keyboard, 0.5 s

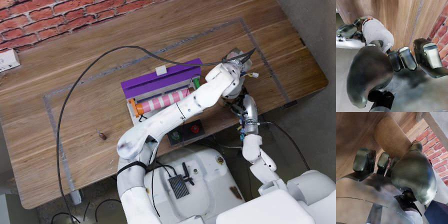R 266 1273 480, -73 15 67, -68 -1 -74, 71, tips 36 -121 244, 36 -207 245, 32 -140 150, 53 -143 142, 67 -149 120. L 260 1101 493, -1 100 0, 42 1 91, 9, tips -3 155 233, -4 176 232, 4 149 142, 22 153 132, 41 163 118. Camera 1357, 0 95 30, 100 0 0

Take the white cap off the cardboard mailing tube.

R> x43 L> w1 q8 x9
